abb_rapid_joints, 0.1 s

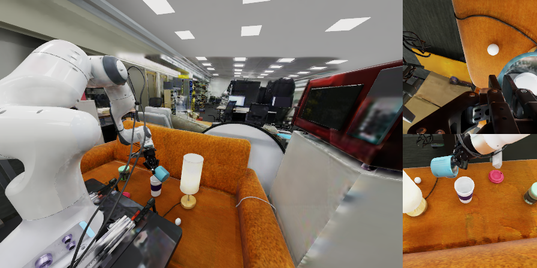R joints 38 48 -13 -114 -17 124 122, 415 72 264, -33 -62 -72, 92 -4 -38, 11. Camera -65 -427 817, 87 33 -35, 39 -92 10
MoveAbsJ [37.7,48.2,-13.4,-114.4,-16.7,124.3,122.0], vmax, fine, tool0;
g_MoveTo 11.2;

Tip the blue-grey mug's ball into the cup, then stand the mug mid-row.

MoveAbsJ [43.6,62.1,-15.4,-96.9,-17.8,108.9,128.4], vmax, fine, tool0;
g_MoveTo 0.0;
